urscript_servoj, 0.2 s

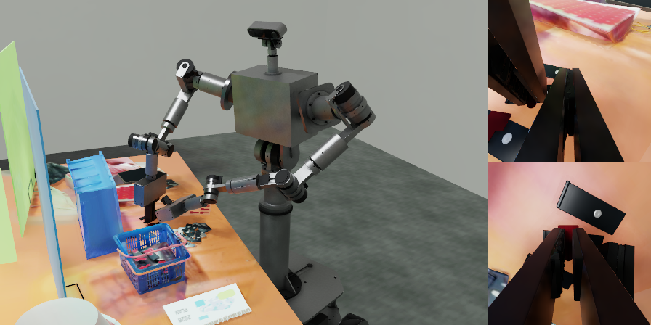R joints 146 -90 -93 -71 10 115 101, 518 -209 17, 4 -11 -99, -95 -31 -1, 7. L joints 27 107 -24 -41 -94 11 47, 482 -209 19, 13 -89 -44, -99 -15 3, 0. Base. Camera 1478 1183 840, -68 -64 -34, -68 73 0
servoj([2.5441, -1.5770, -1.6279, -1.2461, 0.1734, 2.0104, 1.7631]) # right
rq_move(230) # right
servoj([0.4788, 1.8688, -0.4203, -0.7171, -1.6484, 0.1925, 0.8259]) # left
rq_move(255) # left
set_base([0.000, 0.000, 0.0000])

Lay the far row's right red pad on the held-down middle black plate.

servoj([2.5375, -1.5847, -1.6089, -1.2423, 0.1471, 2.0019, 1.7470]) # right
rq_move(237) # right
servoj([0.4789, 1.8689, -0.4204, -0.7171, -1.6484, 0.1925, 0.8271]) # left
